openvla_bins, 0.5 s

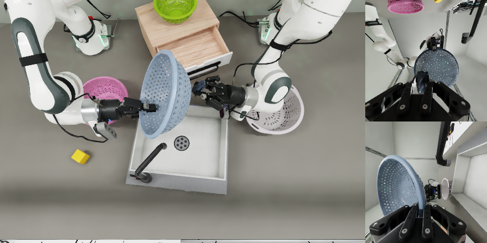R -105 -47 746, 100 -5 -2, 4 37 93, 12. L 54 -115 753, -93 -12 -36, 4 91 -41, 34. Camera 1026, -4 -34 -94

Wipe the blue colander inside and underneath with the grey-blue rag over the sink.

105 119 143 137 71 171 0 107 108 172 96 196 128 0
